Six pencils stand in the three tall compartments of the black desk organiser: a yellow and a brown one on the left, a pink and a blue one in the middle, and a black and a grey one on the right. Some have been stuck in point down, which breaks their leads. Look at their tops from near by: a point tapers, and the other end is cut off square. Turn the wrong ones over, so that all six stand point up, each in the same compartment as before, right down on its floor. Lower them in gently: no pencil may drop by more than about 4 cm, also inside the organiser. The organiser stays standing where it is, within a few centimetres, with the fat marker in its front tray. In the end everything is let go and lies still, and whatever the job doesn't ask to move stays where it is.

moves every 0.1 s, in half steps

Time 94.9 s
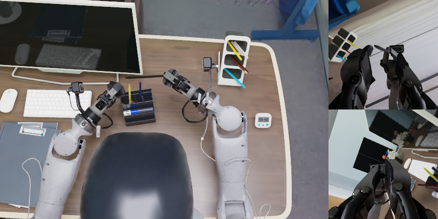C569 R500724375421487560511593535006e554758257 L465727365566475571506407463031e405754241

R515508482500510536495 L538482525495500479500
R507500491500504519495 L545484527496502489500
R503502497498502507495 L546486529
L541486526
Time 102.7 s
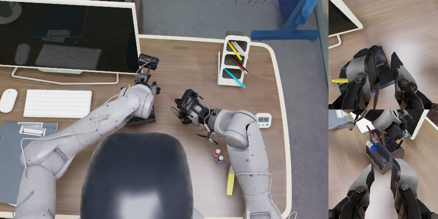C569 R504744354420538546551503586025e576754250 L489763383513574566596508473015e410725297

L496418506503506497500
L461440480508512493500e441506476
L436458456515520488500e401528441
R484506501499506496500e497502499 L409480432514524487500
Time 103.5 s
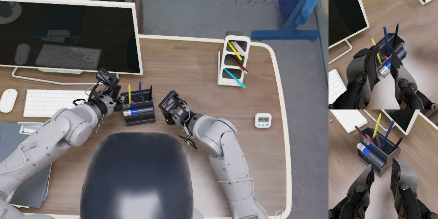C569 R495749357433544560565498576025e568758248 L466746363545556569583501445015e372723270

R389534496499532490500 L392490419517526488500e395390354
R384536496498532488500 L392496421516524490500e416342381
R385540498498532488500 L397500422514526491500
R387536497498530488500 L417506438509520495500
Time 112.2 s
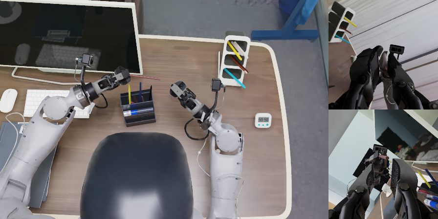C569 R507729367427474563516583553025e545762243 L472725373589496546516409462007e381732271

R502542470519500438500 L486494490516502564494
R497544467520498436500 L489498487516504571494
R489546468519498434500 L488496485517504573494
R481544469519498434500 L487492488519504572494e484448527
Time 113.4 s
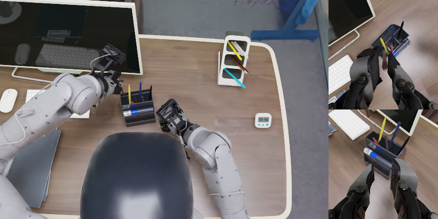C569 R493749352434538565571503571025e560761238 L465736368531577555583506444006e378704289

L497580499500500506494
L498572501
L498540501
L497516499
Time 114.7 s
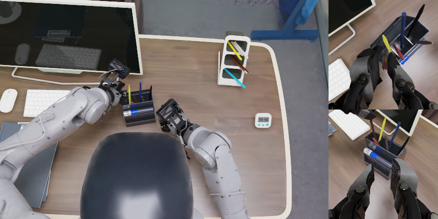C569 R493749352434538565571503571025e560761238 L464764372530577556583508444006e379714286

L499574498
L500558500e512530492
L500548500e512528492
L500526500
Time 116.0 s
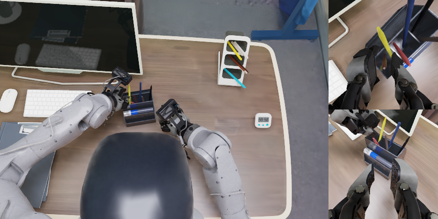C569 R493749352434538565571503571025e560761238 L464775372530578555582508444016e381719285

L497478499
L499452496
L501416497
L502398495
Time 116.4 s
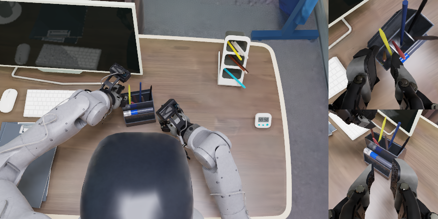C569 R493749352434538565571503571025e559761239 L464765370529579554583507444016e379716285

R493500515493508498500 L499412484508502493500
R485502531486516496500 L492438471515502488500
R468496554477526495500 L479472440524500479500e435508410
R459496571469534496500 L474486418534502469500e420502373
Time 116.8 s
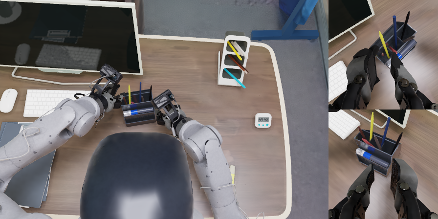C569 R491753360447550568582509557025e551760247 L462751364539564566583506445016e370713275

R445488580467536497500 L467508404534502469500
R444488583465538495500 L467516404533502472500
R442486582465536495500 L474522420523502479500
R443486579466534495500 L480522441512500487500
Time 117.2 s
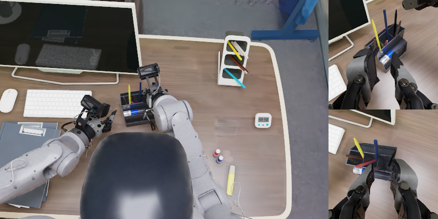C569 R485755377469570564595516528025e534752268 L457750348550539577583502445016e359707254

R454488563475526496500e454428594 L491514469506500494500
R463488545482518498500e481438574 L497512484
R487494524490508497500 L501504496
R494494508
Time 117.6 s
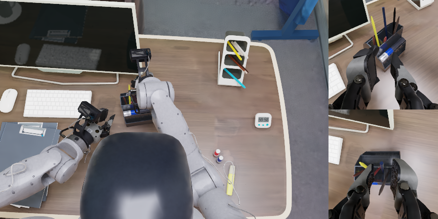C569 R480754385478577560597517515025e528742281 L456752346550537578583502445016e358705252

hold
R497500499
R497500499
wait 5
R496520501496500499500
R493538505491500499500
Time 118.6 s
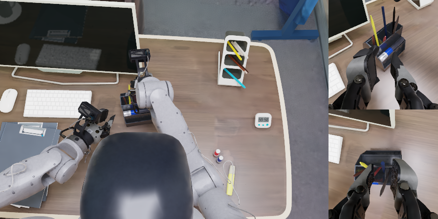C569 R479757385477579557597517515025e528742282 L456752346551538578583502445016e358705252

R494552506490500497500
R494554506490500497500e516492516
R493548505494500500500e524496513
R504542511
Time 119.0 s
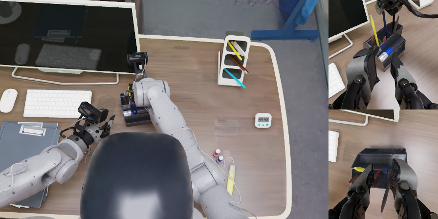C569 R477766386477581553597518515025e529741283 L456752346551538578583502445016e358705252

R504526505
R502512499
R502504499
hold
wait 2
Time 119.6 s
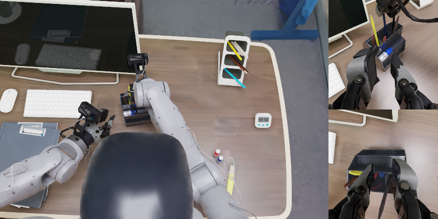C569 R478768386478582553597517514025e530741283 L456752346551538578583502445016e358705252

R502502499499500498475
R500502500499500498475
R500500500500500500486
R501498502500500500495e510498505
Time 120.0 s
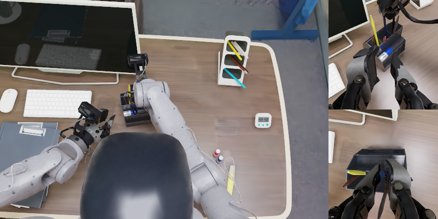C569 R477769386478582553597517515006e530741283 L456752346551538578583502445016e358705252

R501498502500500500495e510498505
R503498503502500499495
hold
hold
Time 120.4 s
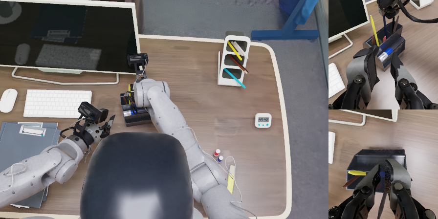C569 R478769386478582553597517515006e531741284 L456752346551538578583502445016e358705252

hold
hold
hold
hold
R499476503 L500500500500500500516
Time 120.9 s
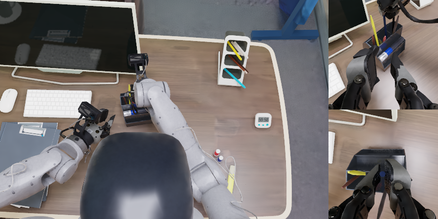C569 R478768386478582553597517515006e531740284 L456752346551538578583502445018e358705251

R498452505 L500500500500500500516
R496416512 L499496503497502492511
R493396515e508446548 L500492506495502487500
R492384520e513436555 L491486518491500480500
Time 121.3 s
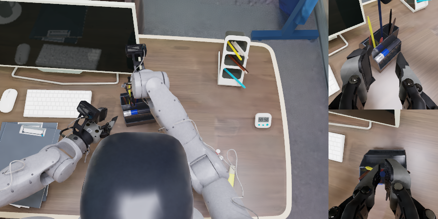C569 R476753387477582552597518514006e532733291 L457751346555536575582493443031e358704251

R499386522 L492478520490502470500
R509396514504500505495 L488472527488502464500
R512400504505502513495 L488474527484504461500
R540406499512504523495 L487470530486502458500
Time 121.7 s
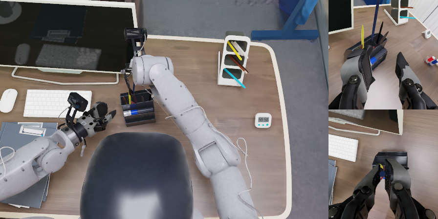C569 R477733388471579554596525515006e539724298 L456745349567527569574465442031e357704251

R551406493517506536495 L488470532485502457500
R550444480516508554495 L495470529483504457500
R548478475517508562495e550606424 L496470531483502457500
R548510467516508564495e530620397 L502468529485504457500
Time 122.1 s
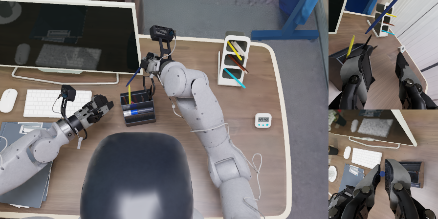C569 R486720385447554566580557517006e548738288 L456739354576512564556436447031e359708253

R550518468517508562495 L505468528485504457500e520550508
R547524465516508564495 L510468528485504457500e524554509
R544524463514508565495 L513468525485504457500
R543524464512508566495 L519472523484504459500
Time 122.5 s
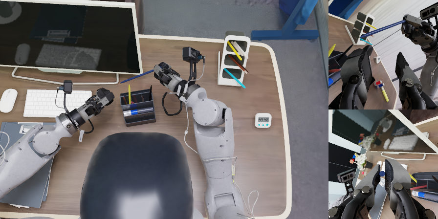C569 R494721378434516573548584525006e544756263 L458732358579495561530417454031e364718255

R545522465512508566495 L521468524485504457500
R544524468512508564495 L523470524486504458500
R543524470513508561495 L525474523485504463500
R533522478508506548495 L533476522491504474500
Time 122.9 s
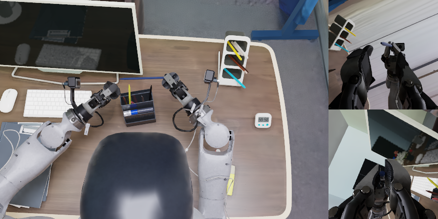C569 R503722372438478575510593535006e535760244 L463727363577480560504407463031e370726259

R524522485503506533495 L538480523495502485500
R513510494501504516495e512504479 L543484525497500492500
R504508499e527506493 L546484524e538532523
R497508499 L541486522e534528520
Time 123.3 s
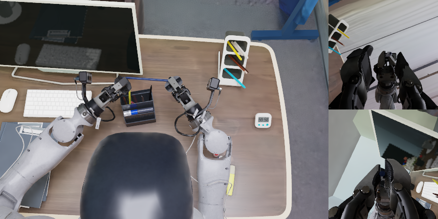C569 R505724371443471576501593536006e534761240 L472725367576477560500406465031e376732263

R497504499 L530482519
L515488514
L505494507
L499500503
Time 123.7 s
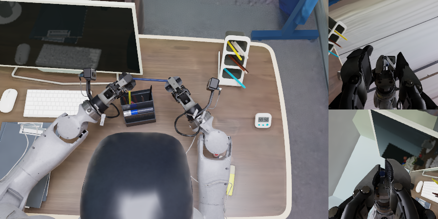C569 R505724371442471576501593536006e535761240 L475723369576477560499407465031e379733265

hold
hold
hold
L501498502500500500469
L501498502500500500469
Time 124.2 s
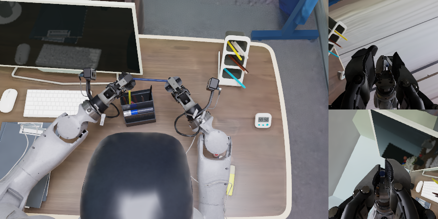C569 R505724371442471576501593536006e535761240 L475723369576477560500407464013e379733265

L501498502500500500480
L500500500500500500494
L500500500500500500494
L500500500500500500495
R500500500500500500520
R500500500500500500520
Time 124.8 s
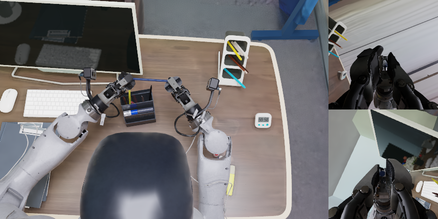C569 R505724371442471576501593536015e535761240 L475723369576477560500407464006e379733265

R500500500500500500516
hold
hold
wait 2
R516506486
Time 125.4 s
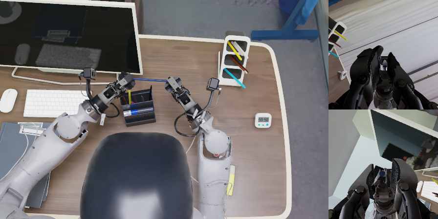C569 R505724370442471576500593536024e535761239 L475723369576477560500407464006e379733265

R534510471
R548520460502500495500 L488498502502502506494
R552524454503500490500 L478498503504502511495
R532532465507498472500 L480494509507504532494
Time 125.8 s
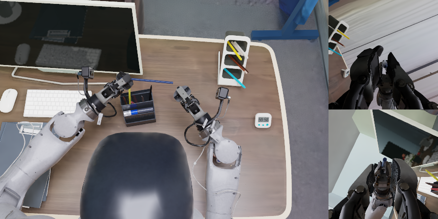C569 R513728363440472575505592538024e540762233 L473724369579482559506407464006e377731266

R512532479512496456500 L493490511511506549494
R499536484516494444500 L501478508517508560495
R496536482521492438500 L505482507517510566495
R488536483521490438500 L503478508520512569495
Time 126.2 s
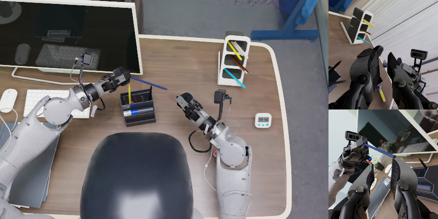C569 R512735359429490570537578549024e551762232 L474723371583514553542422454006e372720272

R482536485521492438500 L501476510520512569495e501454544
R471534485521492438500 L501478510517510568494e511458549
R467532484520490440500 L506474511518510566495
R461532486520490440500 L508474510519512567495
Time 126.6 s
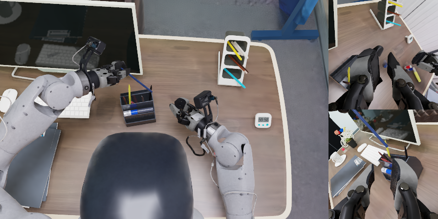C569 R505742356426513566563548561024e560761234 L473722373571548551570458443006e374710282

R457532487520492440500 L508478510517512568494
R455528486519490445500 L505492509515510556495
R457526485520490447500 L506508506512508547495
R467520490515494459500 L505548502506504530495
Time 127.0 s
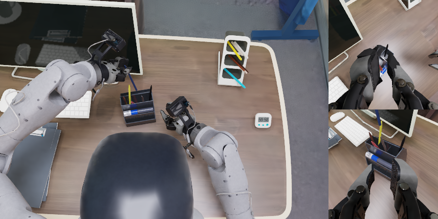C569 R496748353432534565572512569024e564760237 L474724374552567553576492436006e379702291

R474512492509494471500 L508570499503504514495e513528502
R489504498506496485500 L504580494500502506495e506540492
R496498501 L506570494
R501498502 L503538497
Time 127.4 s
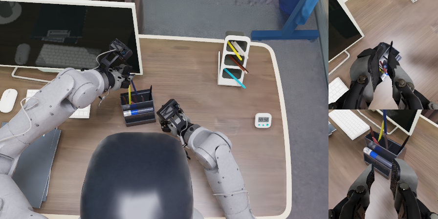C569 R493750352434538565571504570024e564760239 L475736374549569553576496435006e380707291

L501518496
hold
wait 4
L501518497498502501495
L503534497499504503495
